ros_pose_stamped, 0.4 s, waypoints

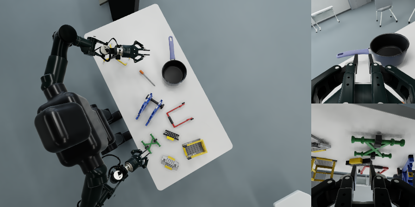R 222 -281 82, 76 12 -64, -21 98 -6, 24. L 519 268 208, 87 -38 -32, -47 -84 -27, 24. Camera 320 -207 1512, 7 13 -99, 88 -47 0
right_pose: {position: {x: 0.2221, y: -0.2809, z: 0.0820}, orientation: {x: -0.109, y: 0.898, z: 0.017, w: 0.426}}
right_gripper: {position: 0.0238}
left_pose: {position: {x: 0.5189, y: 0.2678, z: 0.2079}, orientation: {x: 0.761, y: -0.279, z: 0.584, w: 0.037}}
left_gripper: {position: 0.0237}

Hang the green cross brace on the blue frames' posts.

right_pose: {position: {x: 0.1993, y: -0.2601, z: 0.0744}, orientation: {x: -0.086, y: 0.903, z: 0.041, w: 0.418}}
right_gripper: {position: 0.0235}
left_pose: {position: {x: 0.5354, y: 0.2919, z: 0.2178}, orientation: {x: 0.758, y: -0.259, z: 0.598, w: 0.010}}
